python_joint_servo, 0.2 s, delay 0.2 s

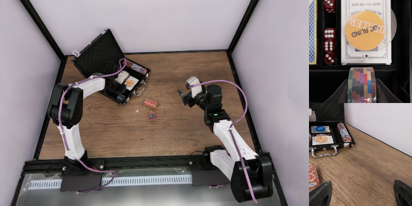R joints 7 55 26 8 -22 -19, 318 -204 205, 82 47 -32, 54 -82 20, 69. L joints -19 115 76 -25 8 14, 435 134 45, 38 -26 -89, -57 -82 -1, 24. Camera -162 -44 923, 49 -1 -87, -4 -100 -1
right.servo_j([0.118, 0.953, 0.462, 0.139, -0.384, -0.338])
right.gripper.move(0.069)
left.servo_j([-0.330, 2.012, 1.327, -0.431, 0.133, 0.242])
left.gripper.move(0.024)

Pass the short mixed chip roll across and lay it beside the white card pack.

right.servo_j([-0.008, 0.942, 0.702, -0.312, -0.288, -0.175])
right.gripper.move(0.070)
left.servo_j([-0.324, 2.024, 1.308, -0.443, 0.140, 0.246])
left.gripper.move(0.012)
